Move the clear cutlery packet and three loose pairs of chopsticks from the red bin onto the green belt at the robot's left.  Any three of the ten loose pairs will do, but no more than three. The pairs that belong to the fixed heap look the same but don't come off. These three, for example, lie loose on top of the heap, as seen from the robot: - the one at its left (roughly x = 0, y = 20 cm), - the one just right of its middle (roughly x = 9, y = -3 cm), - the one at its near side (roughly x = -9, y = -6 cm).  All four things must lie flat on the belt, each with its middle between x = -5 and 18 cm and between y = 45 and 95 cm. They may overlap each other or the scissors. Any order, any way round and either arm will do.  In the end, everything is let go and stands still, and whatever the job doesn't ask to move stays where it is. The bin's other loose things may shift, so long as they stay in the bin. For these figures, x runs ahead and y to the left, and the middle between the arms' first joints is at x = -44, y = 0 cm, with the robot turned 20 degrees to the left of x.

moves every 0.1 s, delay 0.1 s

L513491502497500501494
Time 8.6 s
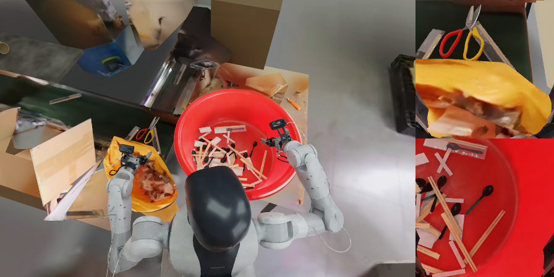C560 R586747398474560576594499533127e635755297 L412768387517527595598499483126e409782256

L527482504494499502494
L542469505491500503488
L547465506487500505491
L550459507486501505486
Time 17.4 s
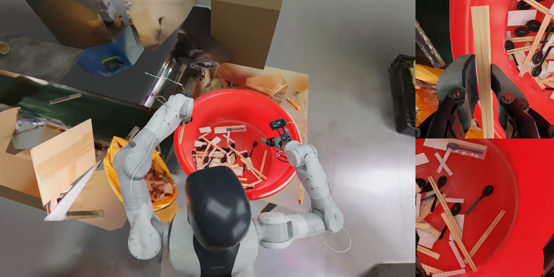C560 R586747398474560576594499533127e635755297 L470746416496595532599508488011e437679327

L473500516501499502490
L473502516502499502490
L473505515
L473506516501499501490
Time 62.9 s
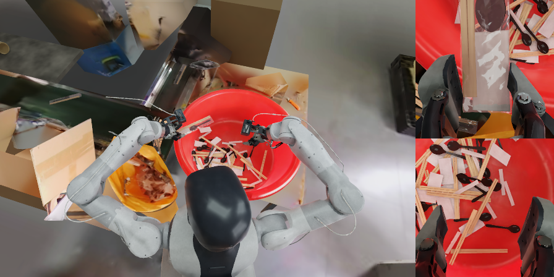C560 R549739390438572530526483595075e628700303 L470745400559569542549510414046e389704308

L474504511499487500490
L475505511500487499490
L475506511500487499490e493510494
L475507511499487499490e494510495
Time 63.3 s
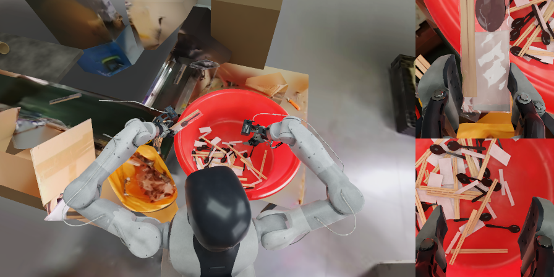C560 R549739390438572530526483595075e628700303 L459746404550569552565509425046e387705305

L476506511499487499490
L475506512499487500490
L474508512499487500490
L473510512499487499490
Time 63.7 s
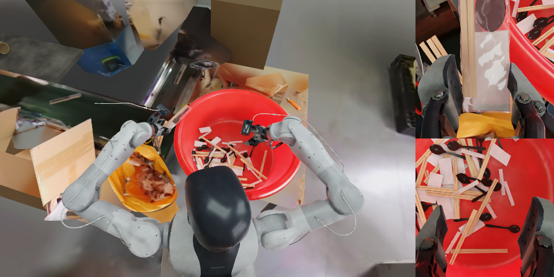C560 R549739390438572530526483595075e628700303 L449748409540569560578507438046e385708303

L473511511499487499490
L474512511500487500490
L475513511500487500490
L476514511499487499490e499509502
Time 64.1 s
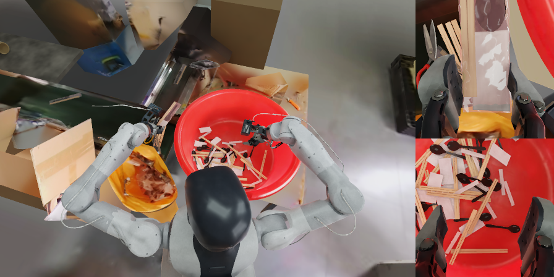C560 R549739390438572530526483595075e628700303 L438752413529569566589506454046e385709302

L476515511499486499490e499510503
L476515511499486499490
L477514511499487499490
L478514512500487500490
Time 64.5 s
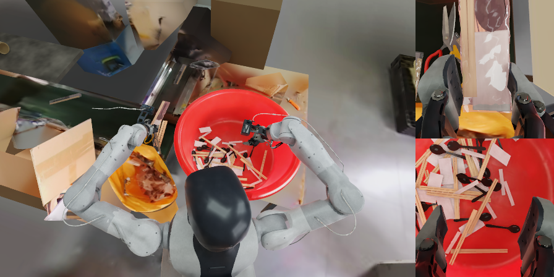C560 R549739390438572530526483595075e628700303 L428758418517570569596504473046e384712303

L478516511499487500490
L479517510499488499490
L478516511499487499490
L478517510499487500490
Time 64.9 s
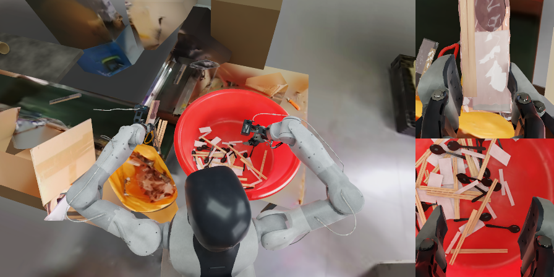C560 R549739390438572530526483595075e628700303 L418763422504570571600502492046e385714305

L479517510499487500490
L478518510499487499490e505511510
L478517511499487499490e505512511
L478517511499487499490
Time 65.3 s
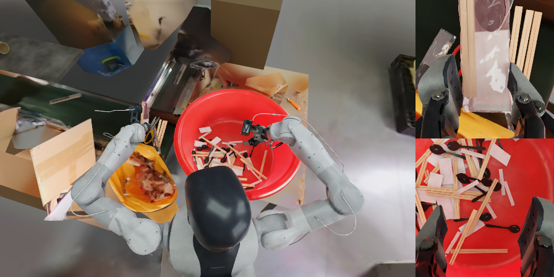C560 R549739390438572530526483595075e628700303 L409770426491572569599501511046e387716309

L479516511500487499490
L479516511500487499490
L480517510499487500490
L479517511499487500490
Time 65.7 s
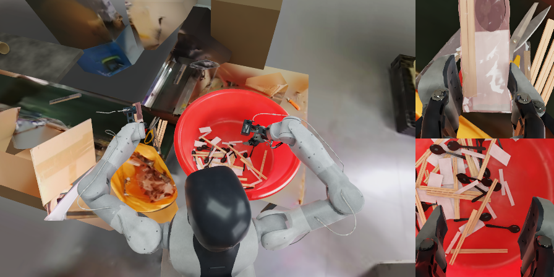C560 R549739390438572530526483595075e628700303 L399777430479572566595500530046e390720314

L479517511500488499490
L479517511500492500490
L480518510500495500490
L480518510500497500490
